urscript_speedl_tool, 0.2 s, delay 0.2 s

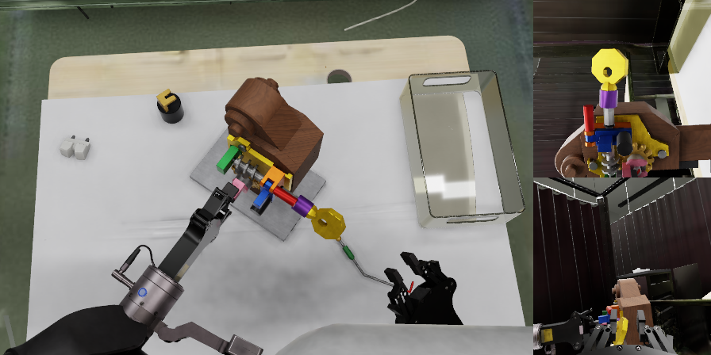R 167 697 118, -56 -49 67, 71 13 69, 23. L -51 752 231, 57 0 82, 0 100 1, 10. Camera 964, 0 95 32, 100 0 0

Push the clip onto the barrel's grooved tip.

speedl(in_tool([0.000, 0.000, 0.000, 0.00, 0.00, 0.00]), a=5) # right
rq_move(167) # right
speedl(in_tool([0.000, 0.008, -0.001, -0.05, 0.00, -0.03]), a=5) # left
rq_move(166) # left
